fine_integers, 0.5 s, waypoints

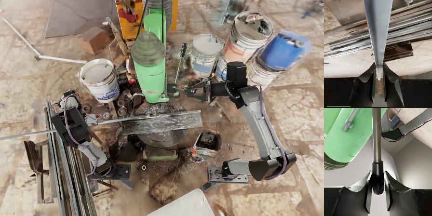R 229 -69 437, 9 97 -23, -75 -8 -66, 22. L 236 565 70, -15 27 -95, -98 -19 10, 12. Camera -182 15 1000, 51 3 -86, 3 -100 -2
22879,-6926,43703,-16388,8207,5221,2165,23564,56516,6959,-22904,19248,4440,1230

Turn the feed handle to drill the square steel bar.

22973,-6577,43472,-16518,8078,4992,792,23697,55761,6423,-22441,19418,4272,0
